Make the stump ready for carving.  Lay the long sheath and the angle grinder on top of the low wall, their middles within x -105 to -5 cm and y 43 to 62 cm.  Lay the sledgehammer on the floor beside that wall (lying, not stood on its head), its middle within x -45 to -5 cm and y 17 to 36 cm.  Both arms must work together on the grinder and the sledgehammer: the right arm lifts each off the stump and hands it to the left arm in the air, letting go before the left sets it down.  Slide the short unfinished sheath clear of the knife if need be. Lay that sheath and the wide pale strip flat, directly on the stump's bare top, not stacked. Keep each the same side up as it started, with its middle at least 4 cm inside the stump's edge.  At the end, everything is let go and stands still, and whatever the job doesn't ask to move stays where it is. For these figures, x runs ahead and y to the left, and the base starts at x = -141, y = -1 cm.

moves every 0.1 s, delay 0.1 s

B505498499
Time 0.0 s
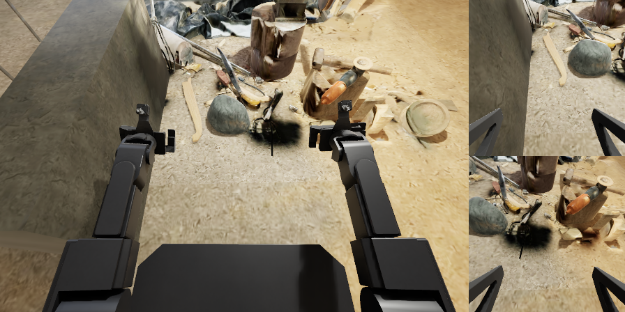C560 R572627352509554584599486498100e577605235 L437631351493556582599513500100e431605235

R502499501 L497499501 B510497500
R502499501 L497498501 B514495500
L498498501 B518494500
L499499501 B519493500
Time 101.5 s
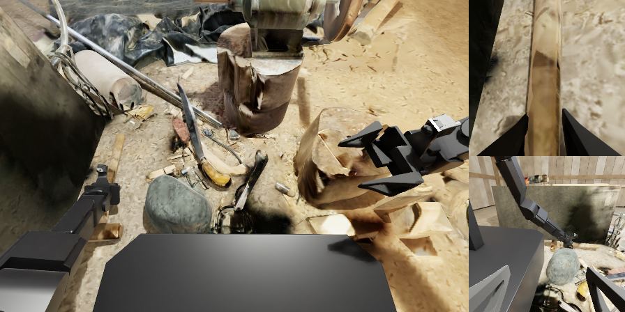C560 R551581296401501485485500599085e635543253 L382681326474573563596527508032e406591242

L502507493
L502507493
L502505495
L501504496
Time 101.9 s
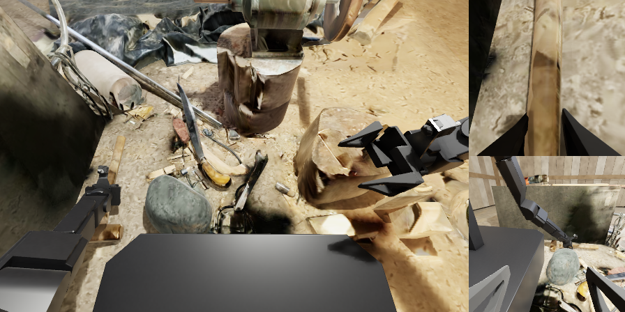C560 R551581296401501485485500599085e635543253 L383682325473574562596527509032e406591242

L501503496
L501503497
L500501498
L500501498
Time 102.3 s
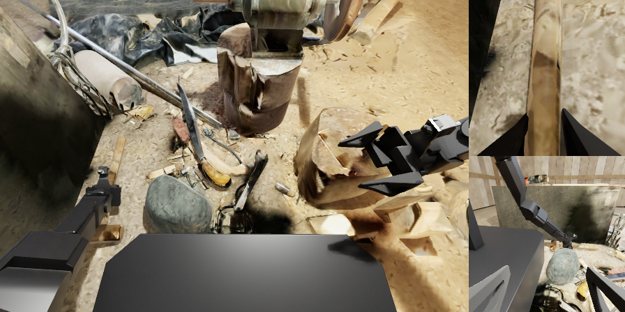C560 R551581296401501485485500599085e635543253 L383683325473574561596527509032e407591242

L500501498
L501501498
L501501498
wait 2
L499498503
L500498503
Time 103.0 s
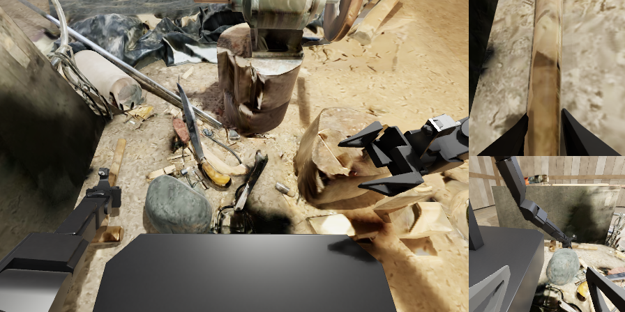C560 R551581296401501485485500599085e635543253 L383683323473574561596527509032e406591242

L499498502
L500498503500501501535
L499499502500501501535
L499499502501500500531
L504500502500501499511
L505501502
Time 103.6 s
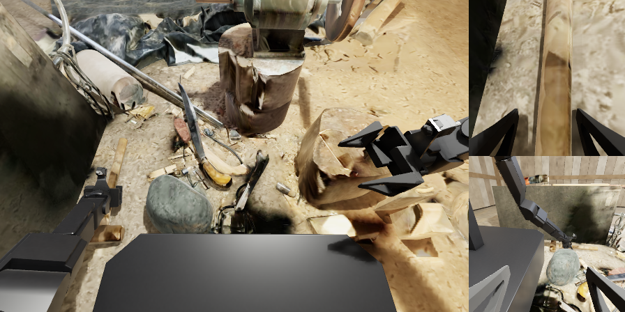C560 R551581296401501484484500599085e635543253 L381682324472574562596528510065e406591242

L504501501
L504501501
L504501502
L507493495
L510486488
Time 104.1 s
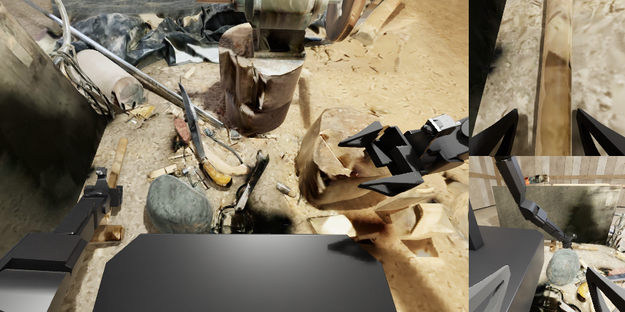C560 R551581296401501485485500599085e635543253 L384682322473576560596527509065e406591236

L510473480500503501500
L506458482500503501500
L501440499496511501500
L493431510490518502500
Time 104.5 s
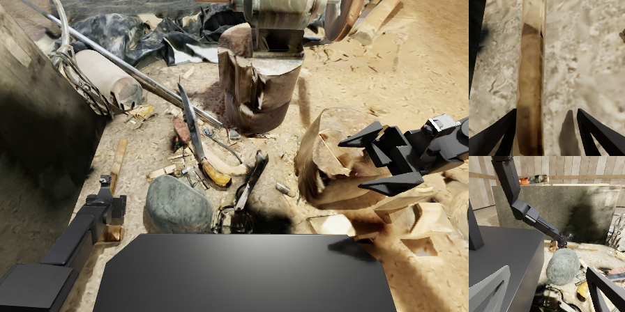C560 R551581296401501485485500599085e635543253 L390673310481585549597524496066e399587225

L488426518488522504500
L493430517486524503500
L506444506484524503482
L512450503485523503482
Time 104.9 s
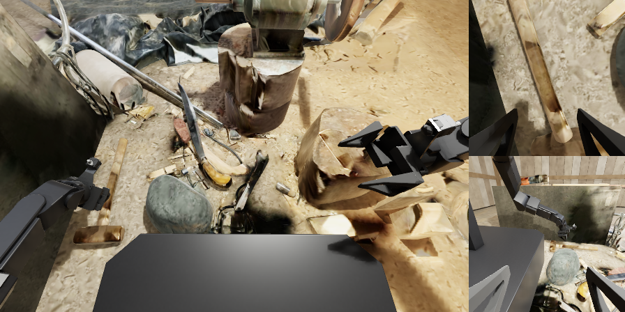C560 R551581296401501485485500599085e635543253 L389653311491595531591520464057e387577224

L527461492484523501491
L532468486483523502500
L533475486486520501500
L528478490489517502500
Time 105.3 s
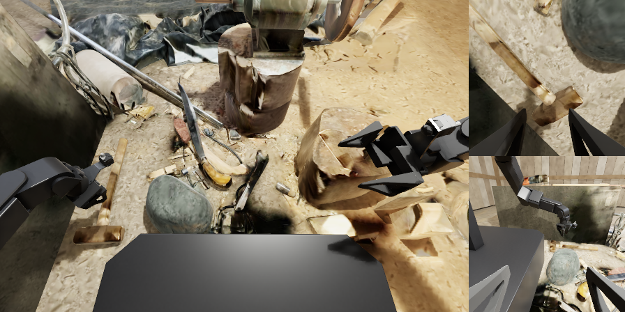C560 R551581296401501485485500599085e635543253 L402643302498600506575505434046e381570229

L518482493492512502500
L512486498496509501500
L502490502499504501500e492488508
L497492504e492488506
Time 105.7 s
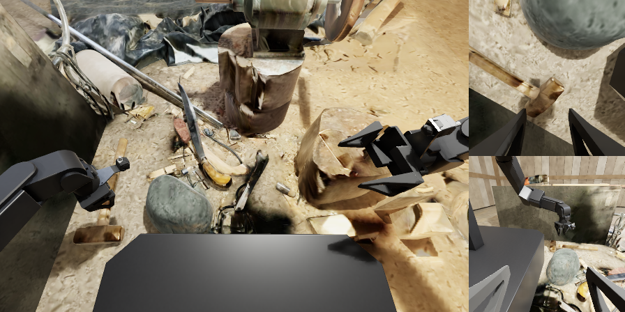C560 R551581296401501485485500599085e635543253 L409640298498600495566498425046e380569232

L493492504
L495493505
L496494505
L496494505
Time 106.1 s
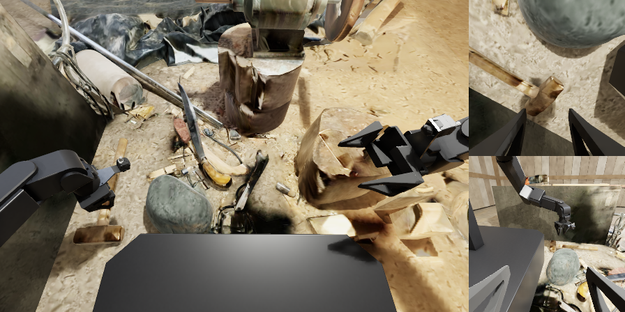C560 R551581296401501485485500599085e635543253 L409639299497600496566499425046e379567233

L497495504
L498497502
hold
hold
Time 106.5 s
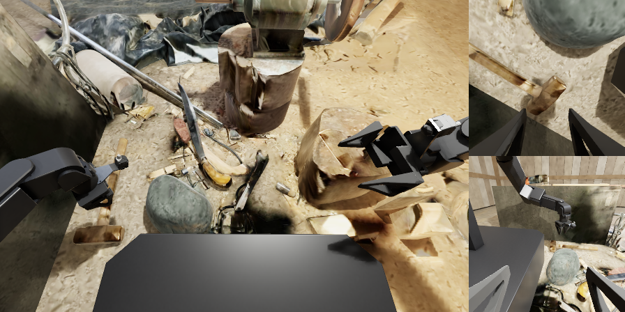C560 R551581296401501485485500599085e635543252 L408638299496600496566500425046e379567234

B499499495
B498498489
B497497484
B496497481
B496496480
B495496480
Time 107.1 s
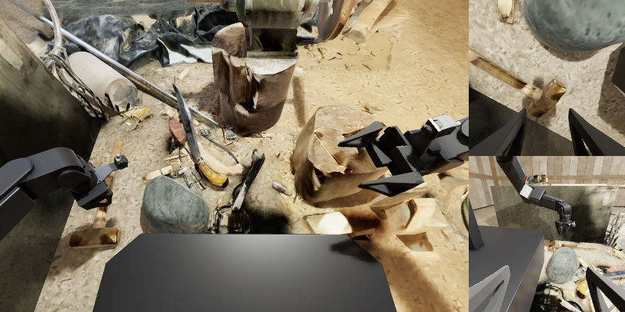C560 R555583292401501485485500599085e639545248 L412640295496600497566500425046e383568229

B495496480
B495496480
B496496480
B496497480
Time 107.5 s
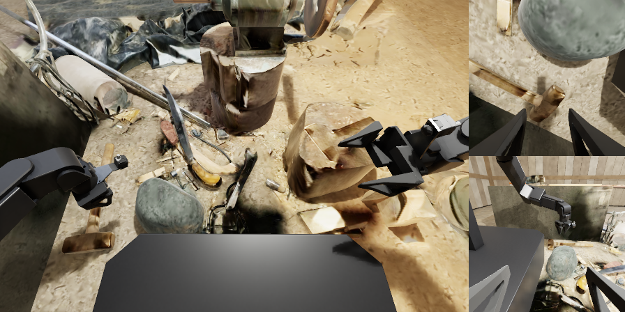C560 R555587294401501485485500599085e639549250 L412644299496600497565500424046e382572233

B496497480
B495497479
B495496480
B495496479
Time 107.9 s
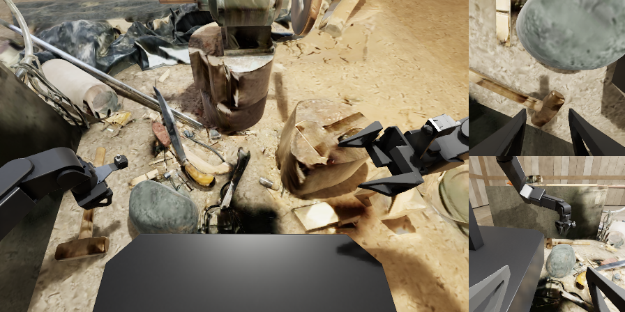C560 R556583294401501485485500599085e640545250 L413640298496600497565500424046e383568233

B496496480
B496496480
B496496480
B496496480
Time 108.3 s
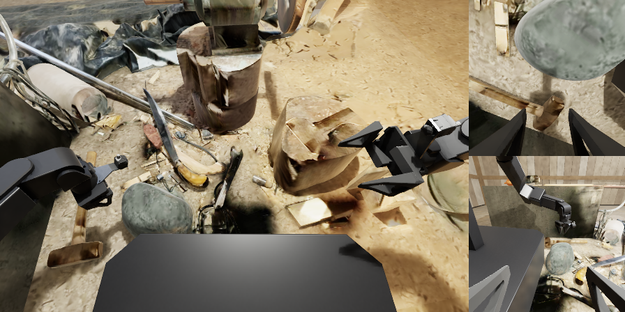C560 R554584295401501485485500599085e639546251 L411641298496600497566500425046e382570232

B495496480
B495496480
B495496480
B496496480
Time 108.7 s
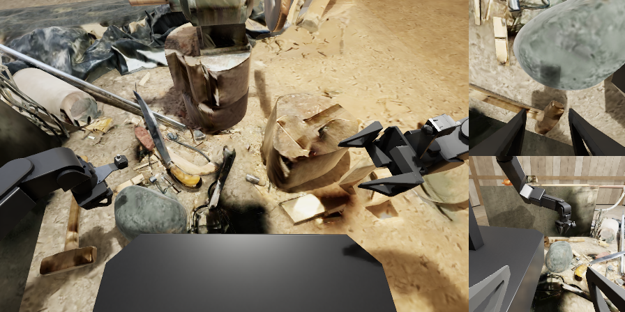C560 R556584293401501485485500599085e639546249 L413641298496600497565500424046e383569232

B496496480
B496496480
B496496480
B496497480
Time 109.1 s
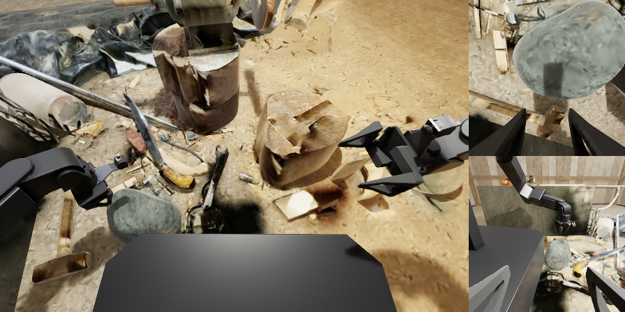C560 R553586294401501485485500599085e637548250 L410643298496600497565500424046e380571233

B495497480
B495497480
B495496480
B496496480
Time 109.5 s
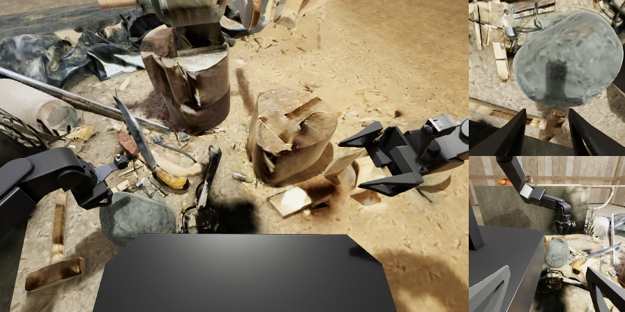C560 R555581294401501486486500599085e639543249 L412638298496600497565500424046e382566233

B496496480
B496496479
B496496479
B496496480
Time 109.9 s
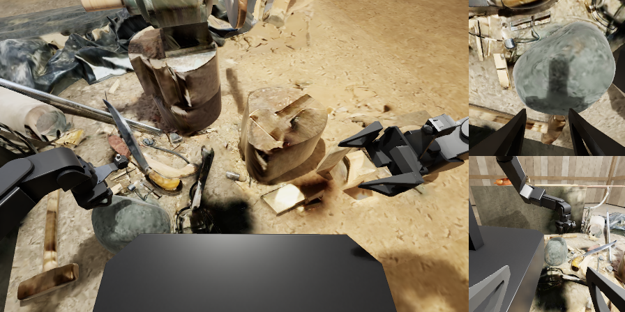C560 R557585294401501484484500599085e641547251 L414642297496600497566500425046e384570231

B496496480
B496496480
B495496480
B495496480
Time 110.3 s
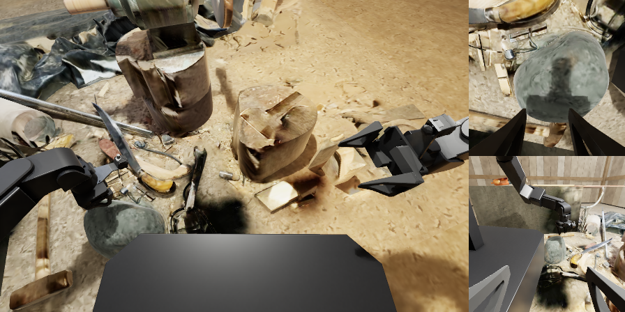C560 R555586297401501485485500599085e639548253 L412643301496600497565500424046e382571235

B495496480
B496496480
B496496480
B496496480
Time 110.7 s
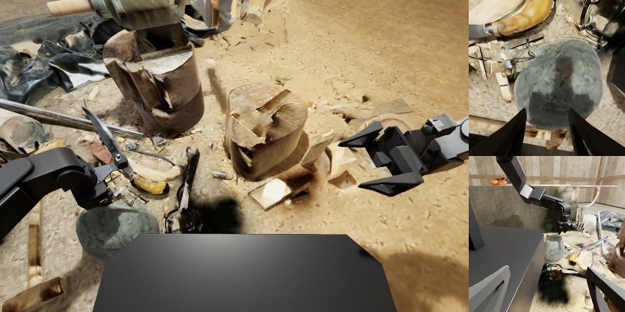C559 R556586294401501485485500599085e640548250 L413643298496600497565500424046e384572232

B496496480
B496496480
B496496480
B496496479
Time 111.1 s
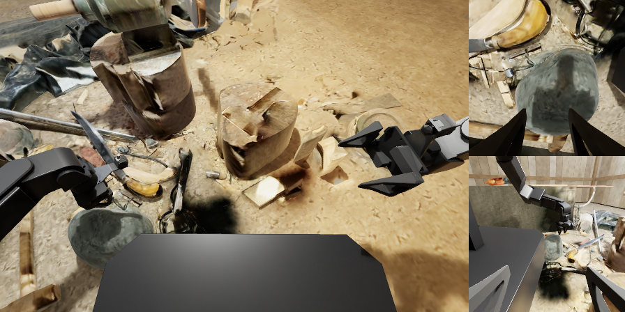C559 R554588294401501486486500599085e638550249 L411645299496600497565500424046e381573233

B496496479
B498499479
B500503480
B502506480
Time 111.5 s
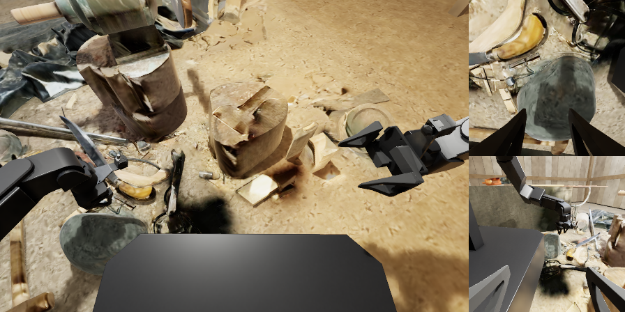C561 R555586294401501484484500599085e639548250 L412643296496600497566500425046e382571230

B504508480
B505510480
B505510480
B505510480
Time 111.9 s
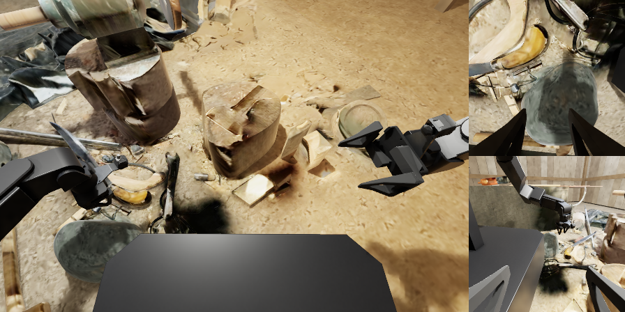C561 R554586294401501485485500599085e638548250 L411643297496600497566500425046e382571231

B505510480
B505511480
B505511480
B505511480
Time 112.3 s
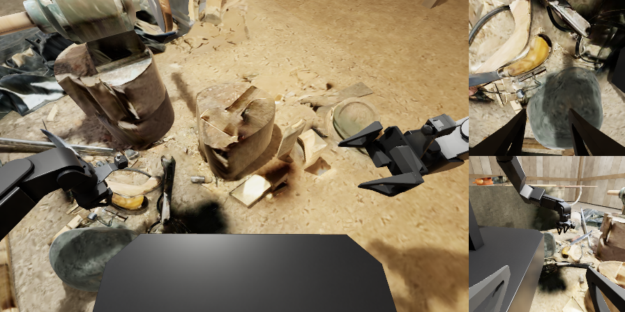C560 R556590299401501484484500599085e640551256 L413646302496600497566500425046e384575236

B505511480
B505510480
B504510480
B504510479
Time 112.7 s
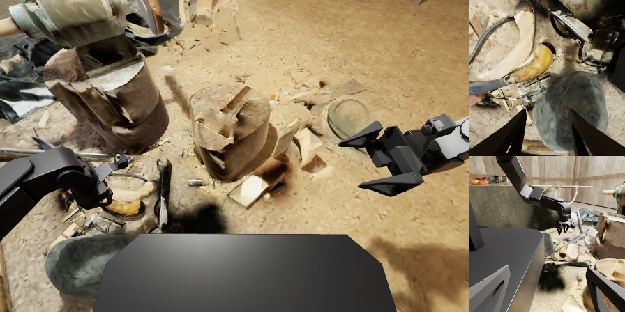C560 R550586297401501485485500599085e634548252 L407643301496600497565500424046e377571235

B504511479
B505511479
B505511480
B505511480
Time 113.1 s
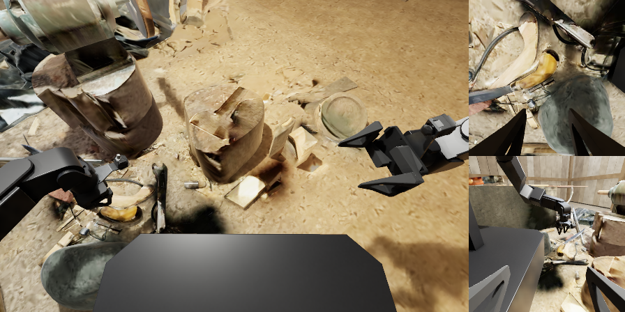C560 R550586297401501485485500599085e634548252 L407643301496600497565500424046e377571235

B505510480
B505510480
B505510480
B505511480
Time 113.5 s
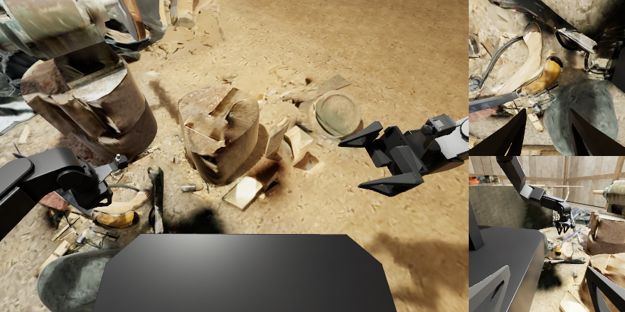C560 R554586293401501485485500599085e638548249 L411643297496600497565500424046e381571231

B505511480
B505511480
B505511480
B504510480
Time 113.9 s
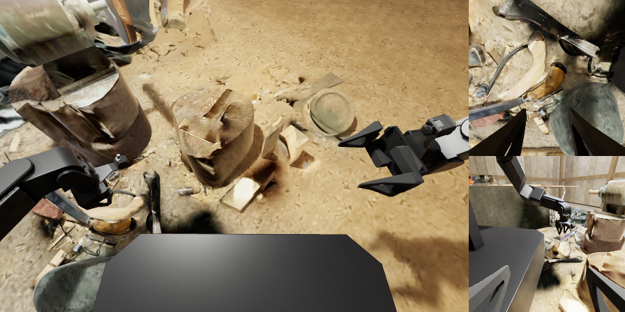C559 R551585296401501485485500599085e635547252 L408642300496600497565500424046e378571234

B504510479
B504510479
B503508485
B502506491
